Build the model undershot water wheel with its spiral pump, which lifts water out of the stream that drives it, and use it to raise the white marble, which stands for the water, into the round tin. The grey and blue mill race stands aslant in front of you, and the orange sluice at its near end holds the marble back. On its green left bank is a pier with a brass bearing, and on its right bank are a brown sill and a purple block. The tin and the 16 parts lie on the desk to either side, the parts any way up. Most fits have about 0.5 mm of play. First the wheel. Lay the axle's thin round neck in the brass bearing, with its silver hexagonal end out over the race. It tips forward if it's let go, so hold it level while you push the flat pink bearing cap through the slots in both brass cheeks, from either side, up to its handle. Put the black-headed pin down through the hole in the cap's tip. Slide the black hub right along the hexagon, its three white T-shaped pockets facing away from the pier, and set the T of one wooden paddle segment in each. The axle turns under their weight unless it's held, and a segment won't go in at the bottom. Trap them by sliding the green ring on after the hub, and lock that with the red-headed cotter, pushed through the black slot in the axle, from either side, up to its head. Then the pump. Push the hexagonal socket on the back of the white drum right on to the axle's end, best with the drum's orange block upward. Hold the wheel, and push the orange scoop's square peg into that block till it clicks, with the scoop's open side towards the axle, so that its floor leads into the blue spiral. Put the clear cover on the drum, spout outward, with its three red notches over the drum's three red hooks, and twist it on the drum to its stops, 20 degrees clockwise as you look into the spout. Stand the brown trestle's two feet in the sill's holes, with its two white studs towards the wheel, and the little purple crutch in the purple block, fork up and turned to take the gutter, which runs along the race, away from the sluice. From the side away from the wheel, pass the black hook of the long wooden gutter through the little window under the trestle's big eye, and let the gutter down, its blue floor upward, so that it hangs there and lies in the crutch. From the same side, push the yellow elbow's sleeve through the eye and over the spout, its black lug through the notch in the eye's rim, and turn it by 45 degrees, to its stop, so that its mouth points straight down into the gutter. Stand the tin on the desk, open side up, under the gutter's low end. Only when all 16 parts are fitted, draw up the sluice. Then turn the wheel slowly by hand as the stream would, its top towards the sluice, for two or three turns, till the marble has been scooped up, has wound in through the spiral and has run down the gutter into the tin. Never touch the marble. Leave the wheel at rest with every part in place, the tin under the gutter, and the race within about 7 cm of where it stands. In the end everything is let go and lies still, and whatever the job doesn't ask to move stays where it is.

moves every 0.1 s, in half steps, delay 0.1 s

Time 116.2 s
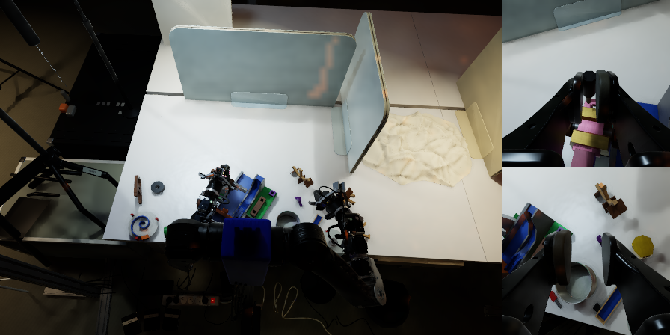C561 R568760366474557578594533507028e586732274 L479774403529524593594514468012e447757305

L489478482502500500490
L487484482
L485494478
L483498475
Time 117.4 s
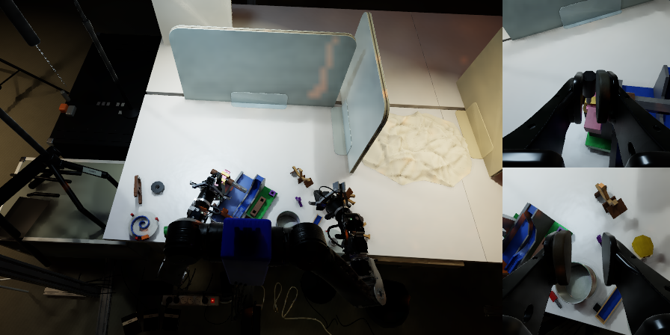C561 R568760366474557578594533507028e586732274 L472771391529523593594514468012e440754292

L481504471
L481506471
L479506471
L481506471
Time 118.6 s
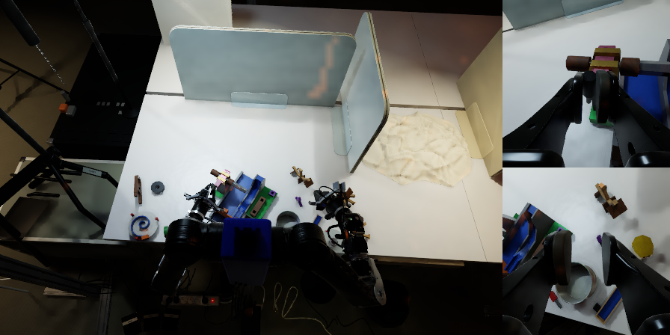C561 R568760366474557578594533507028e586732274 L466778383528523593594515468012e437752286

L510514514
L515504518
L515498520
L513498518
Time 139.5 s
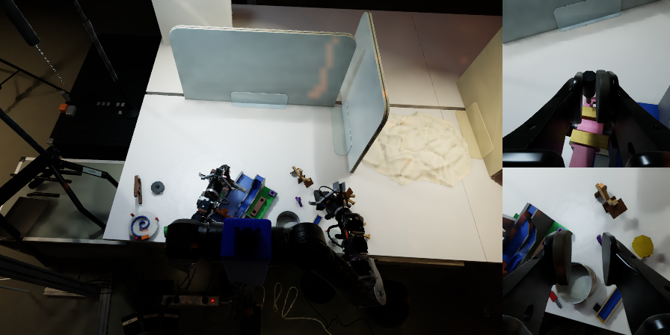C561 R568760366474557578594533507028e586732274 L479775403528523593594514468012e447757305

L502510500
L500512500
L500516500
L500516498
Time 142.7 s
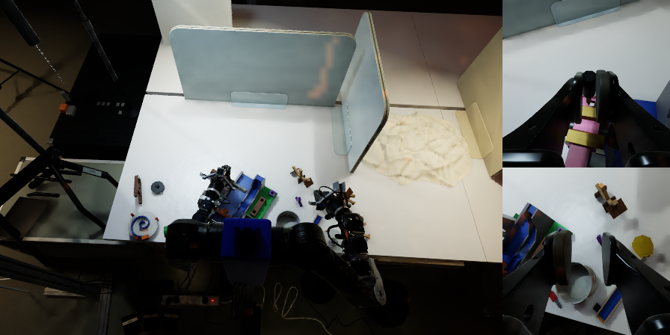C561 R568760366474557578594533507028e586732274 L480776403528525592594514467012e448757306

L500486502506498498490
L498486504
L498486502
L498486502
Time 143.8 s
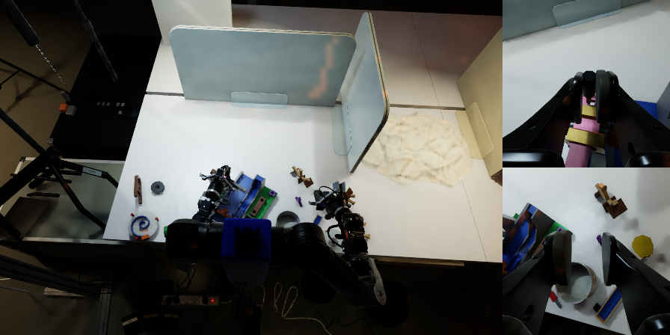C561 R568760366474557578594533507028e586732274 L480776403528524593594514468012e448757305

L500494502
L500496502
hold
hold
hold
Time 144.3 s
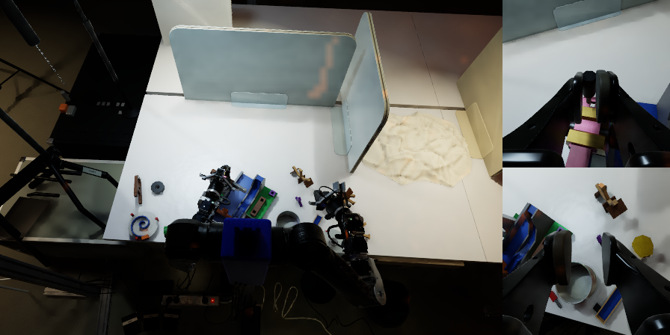C561 R568760366474557578594533507028e586732274 L480775403528523593594514468012e448757305

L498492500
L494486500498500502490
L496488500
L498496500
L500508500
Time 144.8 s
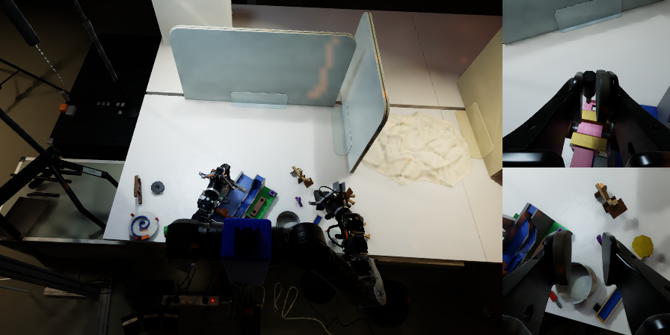C561 R568760366474557578594533507028e586732274 L479773403528523593594515469012e447757305

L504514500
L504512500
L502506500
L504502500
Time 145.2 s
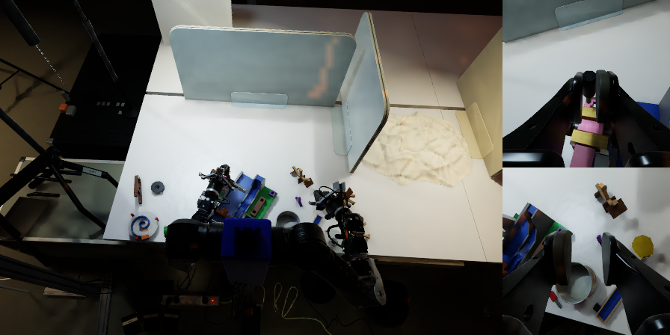C561 R568760366474557578594533507028e586732274 L479774403527524593594515469012e447757305

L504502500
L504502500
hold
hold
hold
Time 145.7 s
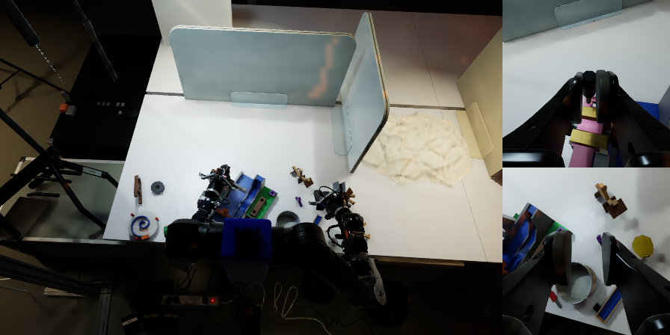C561 R568760366474557578594533507028e586732274 L479775403528524593594515468012e448757305

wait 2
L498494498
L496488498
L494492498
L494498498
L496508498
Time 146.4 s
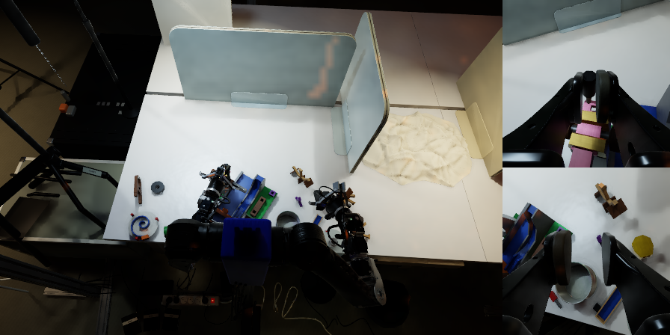C561 R568760366474557578594533507028e586732274 L480773403528523593594515468012e448757305

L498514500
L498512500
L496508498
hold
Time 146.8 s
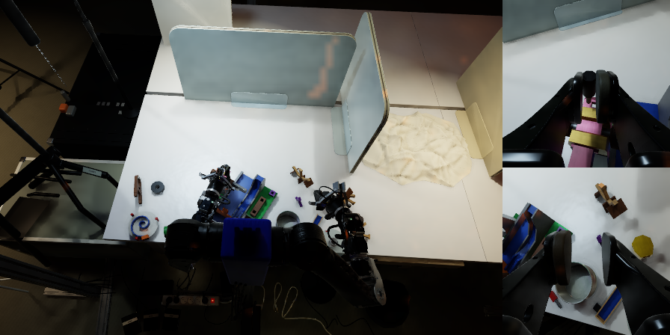C561 R568760366474557578594533507028e586732274 L479775403528524593594515468012e448757305

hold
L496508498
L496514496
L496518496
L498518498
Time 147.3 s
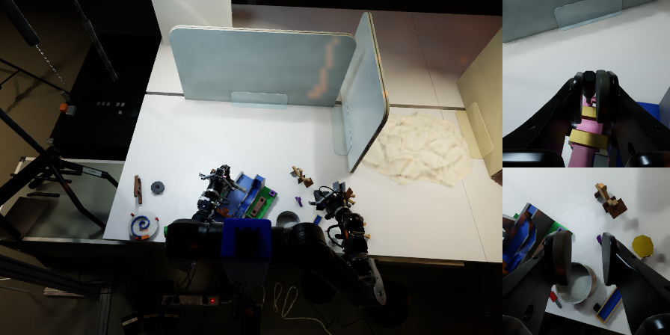C561 R568760366474557578594533507028e586732274 L479775403528523593594515469012e448757305

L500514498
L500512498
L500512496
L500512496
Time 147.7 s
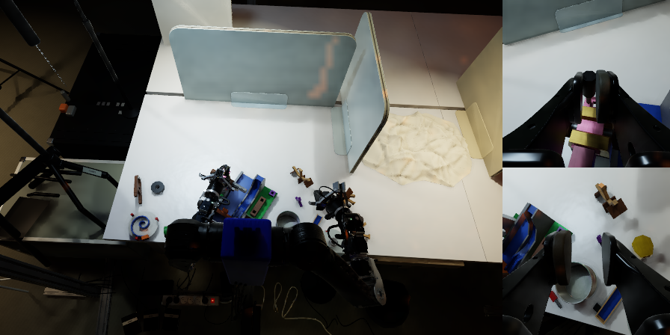C561 R568760366474557578594533507028e586732274 L479776403528521594594515469012e448757305

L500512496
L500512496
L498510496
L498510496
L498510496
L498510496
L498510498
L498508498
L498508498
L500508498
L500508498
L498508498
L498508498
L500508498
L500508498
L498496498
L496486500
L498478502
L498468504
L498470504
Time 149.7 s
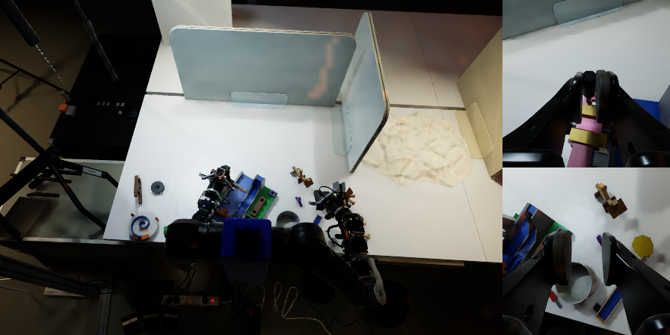C561 R568760366474557578594533507028e586732274 L479776403527526592594515468012e448757305

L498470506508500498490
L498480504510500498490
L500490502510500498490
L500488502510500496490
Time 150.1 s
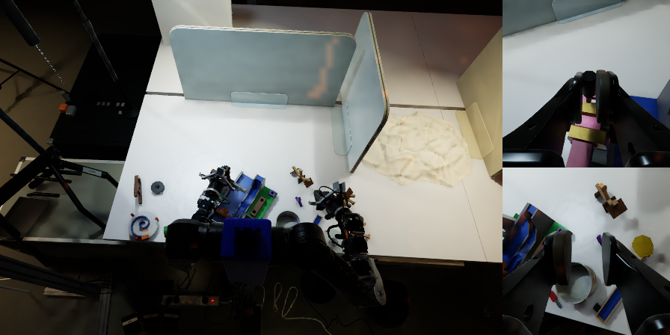C561 R568760366474557578594533507028e586732274 L479776402528527592594515468012e447757305

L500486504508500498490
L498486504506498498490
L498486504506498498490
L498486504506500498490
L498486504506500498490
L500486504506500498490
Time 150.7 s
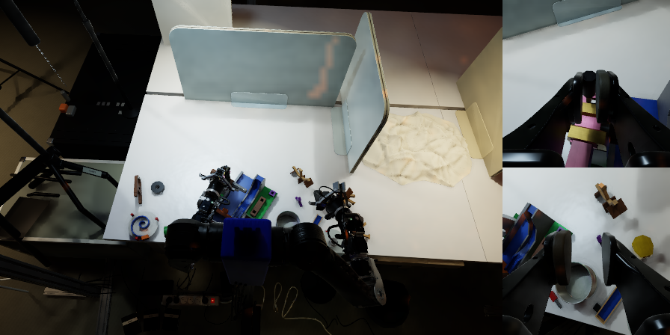C561 R568760366474557578594533507028e586732274 L479776402528526593594515468012e447757305

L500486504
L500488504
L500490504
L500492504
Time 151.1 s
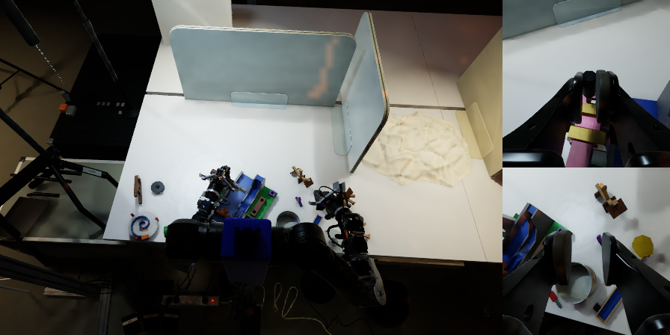C561 R568760366474557578594533507028e586732274 L479775402528525593594514468012e447757305

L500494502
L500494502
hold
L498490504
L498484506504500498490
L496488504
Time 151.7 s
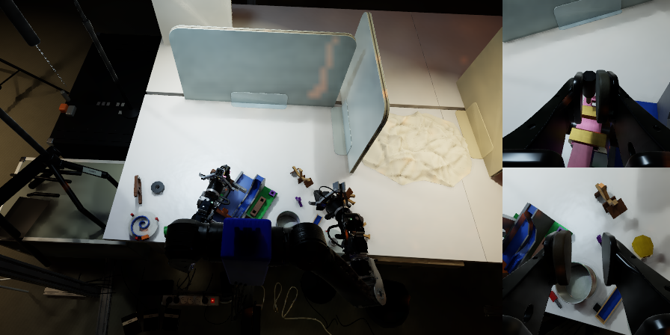C561 R568760366474557578594533507028e586732274 L479774403528524593594514468012e447757305

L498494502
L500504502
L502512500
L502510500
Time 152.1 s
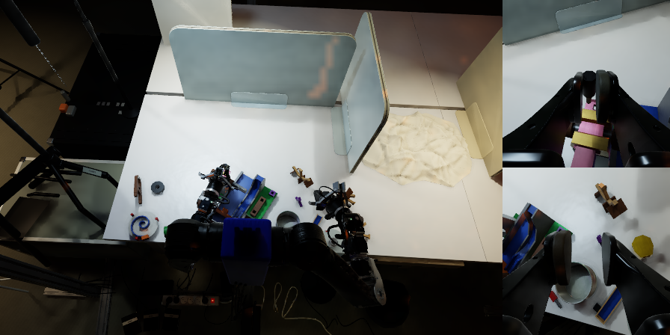C561 R568760366474557578594533507028e586732274 L479773403528522593594514469012e447757305

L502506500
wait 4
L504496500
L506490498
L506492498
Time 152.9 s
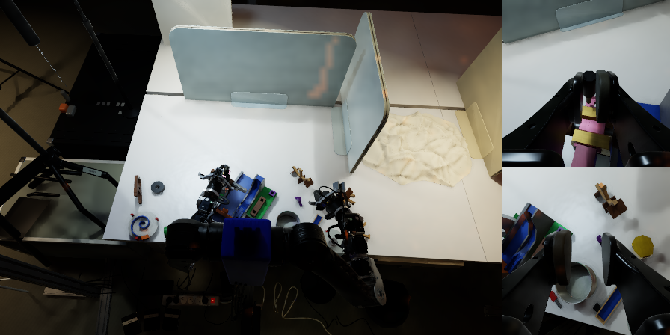C561 R568760366474557578594533507028e586732274 L479774403528522593594514469012e447757305

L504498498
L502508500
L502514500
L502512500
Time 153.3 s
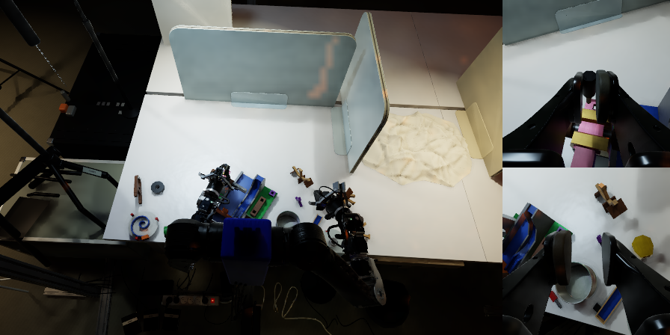C561 R568760366474557578594533507028e586732274 L479774403528522593594514469012e447757305

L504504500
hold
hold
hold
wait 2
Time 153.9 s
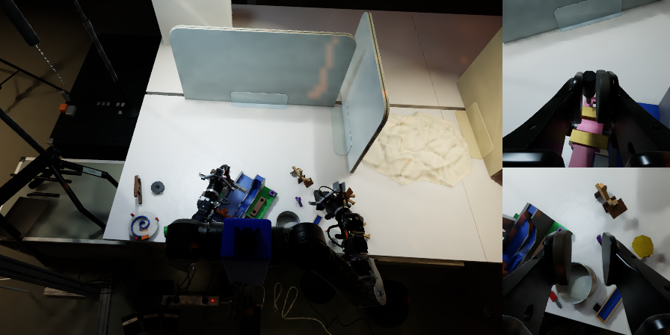C561 R568760366474557578594533507028e586732274 L479775403528523593594514469012e448757305

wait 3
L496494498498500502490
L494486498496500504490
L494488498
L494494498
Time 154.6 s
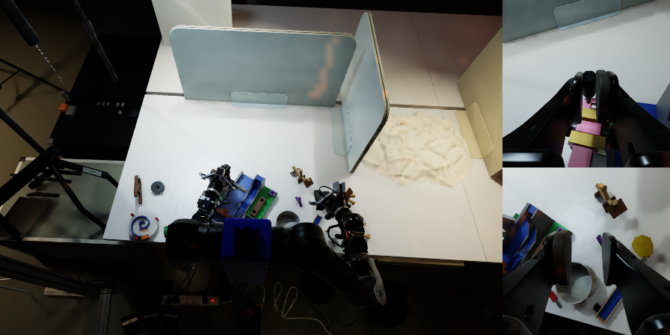C561 R568760366474557578594533507028e586732274 L480773403528524593594514468012e448757305

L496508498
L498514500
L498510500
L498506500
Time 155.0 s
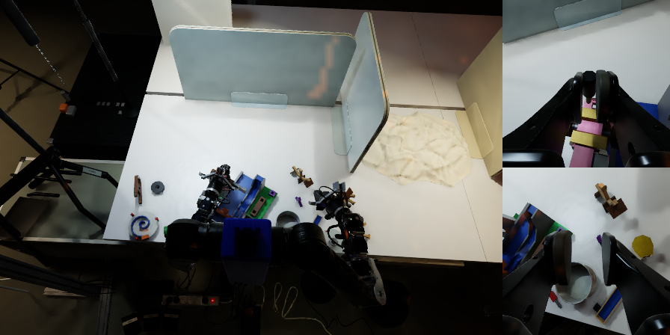C561 R568760366474557578594533507028e586732274 L479774403528525593594515468012e447757305

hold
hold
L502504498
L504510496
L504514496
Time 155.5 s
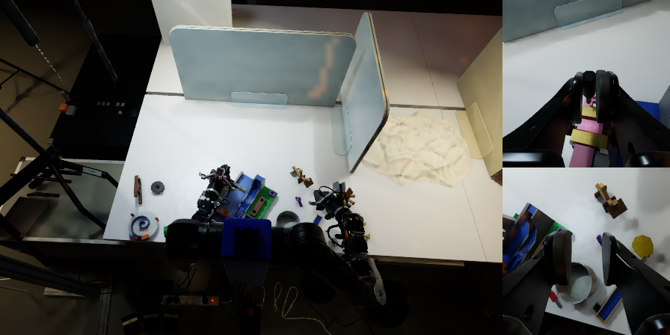C561 R568760366474557578594533507028e586732274 L479775403527524593594516468012e447757305

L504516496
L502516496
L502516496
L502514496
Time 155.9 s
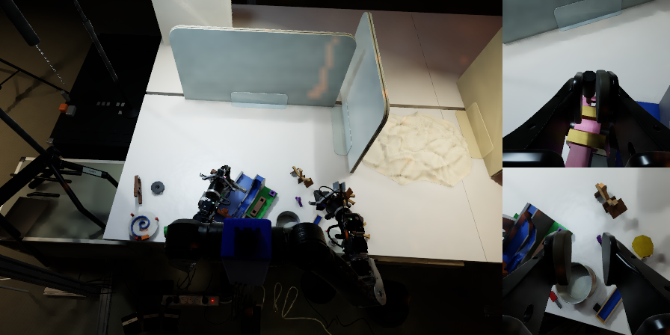C561 R568760366474557578594533507028e586732274 L480776403528522593594516469012e448757305

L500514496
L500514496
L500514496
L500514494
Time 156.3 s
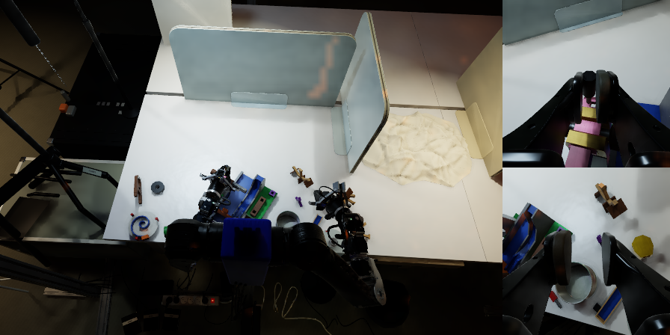C561 R568760366474557578594533507028e586732274 L480776403527521594594516469012e448757305

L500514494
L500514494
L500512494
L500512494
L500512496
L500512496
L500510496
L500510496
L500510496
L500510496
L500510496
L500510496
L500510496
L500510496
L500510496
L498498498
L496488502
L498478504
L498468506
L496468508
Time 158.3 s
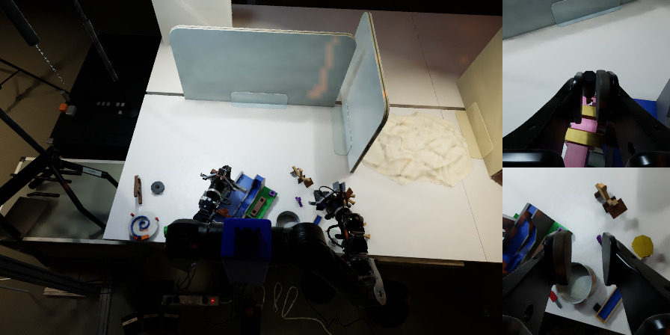C561 R568760366474557578594533507028e586732274 L480778402527530591593515467012e448757305

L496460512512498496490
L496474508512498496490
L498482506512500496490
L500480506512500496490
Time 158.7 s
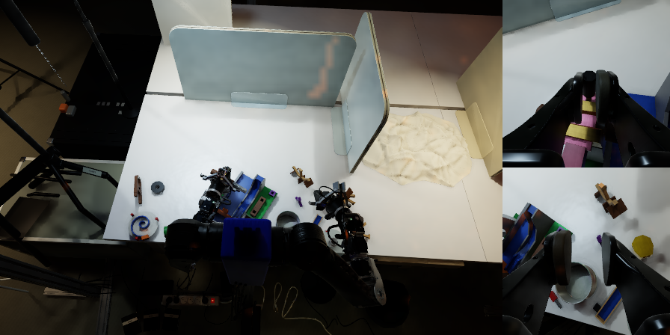C561 R568760366474557578594533507028e586732274 L480777402527529592593515468012e448757305

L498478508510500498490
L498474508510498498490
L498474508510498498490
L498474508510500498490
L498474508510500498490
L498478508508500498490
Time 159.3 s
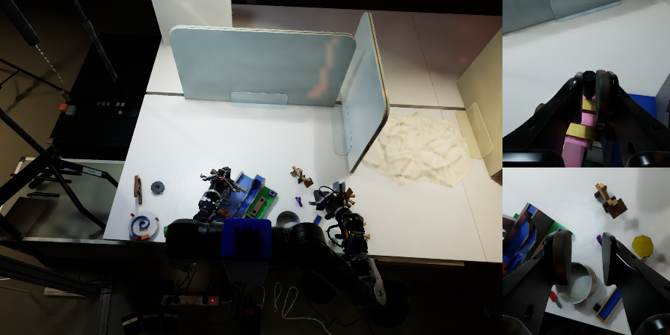C561 R568760366474557578594533507028e586732274 L480777402527528592594515468012e448757305

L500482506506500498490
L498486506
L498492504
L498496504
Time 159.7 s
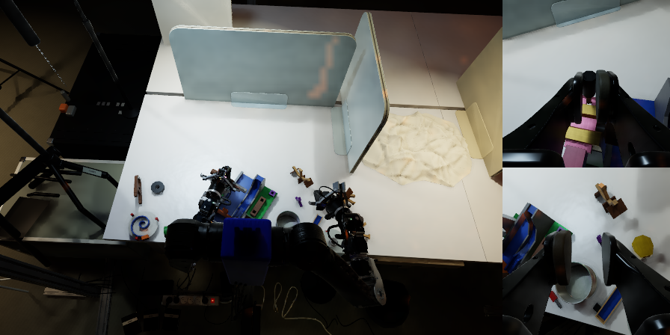C561 R568760366474557578594533507028e586732274 L480775402528526593594514468012e448757305

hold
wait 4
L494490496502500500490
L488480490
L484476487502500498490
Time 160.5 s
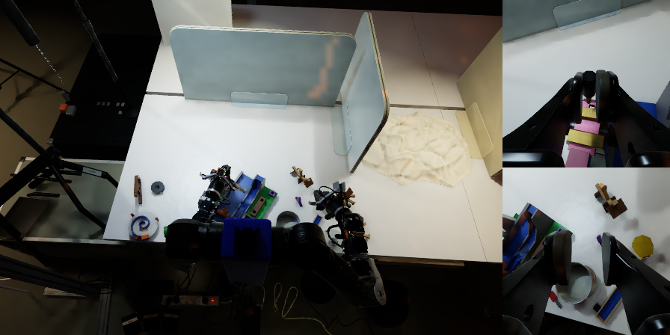C561 R568760366474557578594533507028e586732274 L480773403528524593594515468012e447757304

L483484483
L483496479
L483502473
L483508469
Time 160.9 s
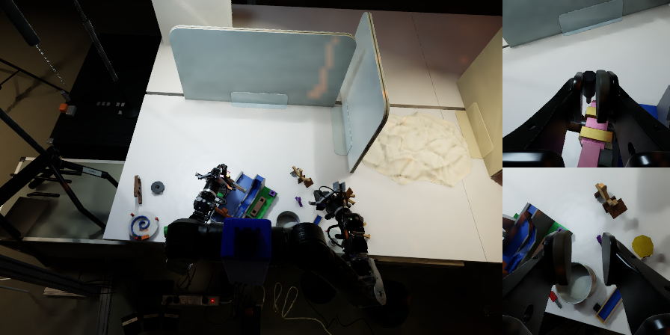C561 R568760366474557578594533507028e586732274 L476769400528522594594515469012e445757302

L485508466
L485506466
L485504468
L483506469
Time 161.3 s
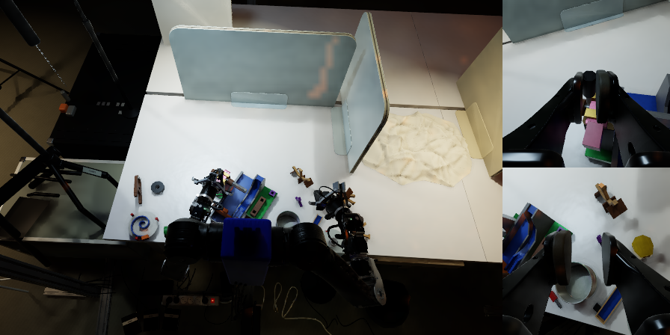C561 R568760366474557578594533507028e586732274 L473769395528522593594515469012e442756297

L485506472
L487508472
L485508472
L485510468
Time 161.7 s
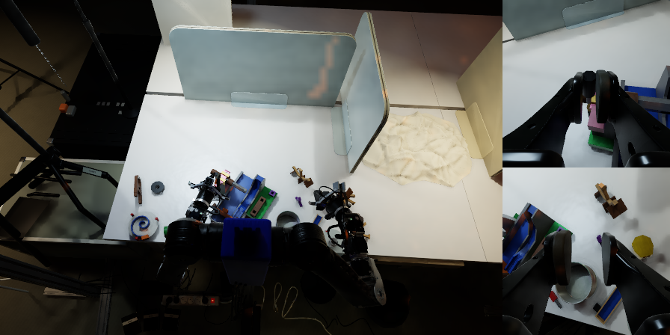C561 R568760366474557578594533507028e586732274 L470770390528522593594515469012e439754291

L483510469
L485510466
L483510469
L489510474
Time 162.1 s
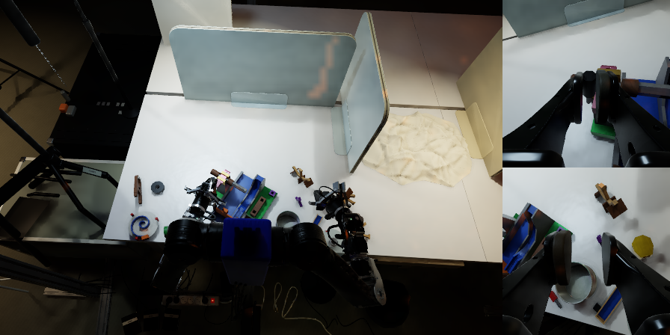C561 R568760366474557578594533507028e586732274 L467770386527522594594515469012e437752287

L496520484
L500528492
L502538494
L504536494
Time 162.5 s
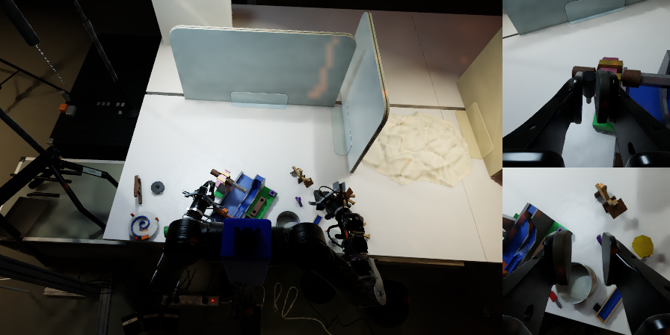C561 R568760366474557578594533507028e586732274 L465773384527522594594515469012e436752285

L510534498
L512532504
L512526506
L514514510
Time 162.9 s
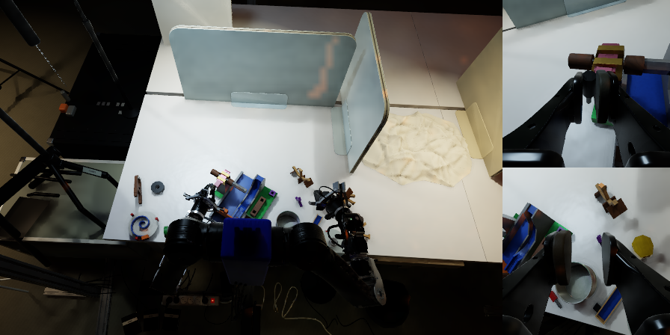C561 R568760366474557578594533507028e586732274 L465780384527523593594515469012e438752287

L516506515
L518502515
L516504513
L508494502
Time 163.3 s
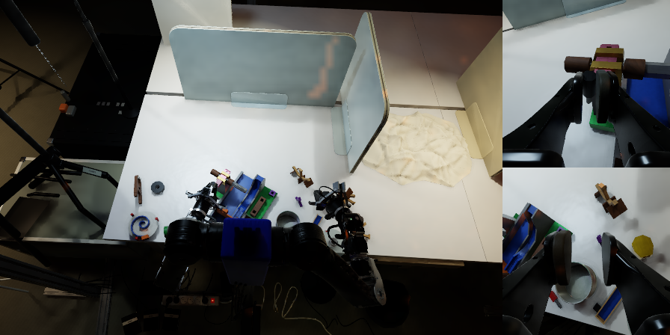C561 R568760366474557578594533507028e586732274 L467780386527523594594515469012e439753288

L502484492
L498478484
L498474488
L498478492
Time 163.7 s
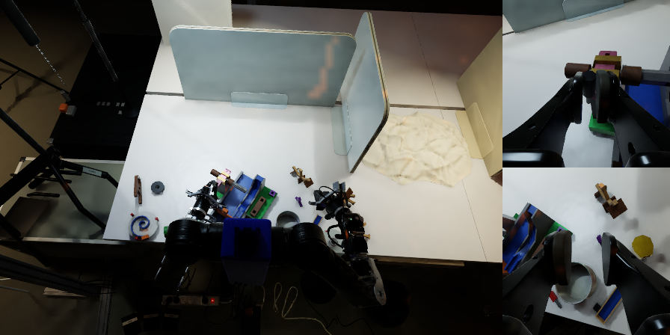C561 R568760366474557578594533507028e586732274 L467776385528522593594515469012e438753288

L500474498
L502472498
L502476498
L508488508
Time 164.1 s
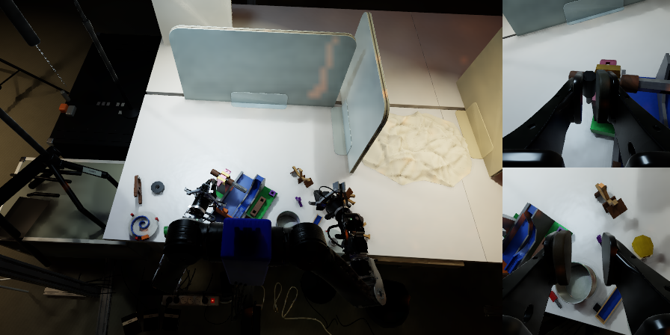C561 R568760366474557578594533507028e586732274 L467770386528522593594515468012e437753288

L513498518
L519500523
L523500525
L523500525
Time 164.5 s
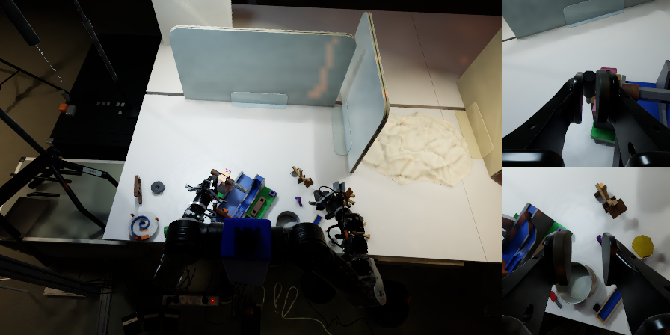C561 R568760366474557578594533507028e586732274 L469770389528523593594515468012e438753290

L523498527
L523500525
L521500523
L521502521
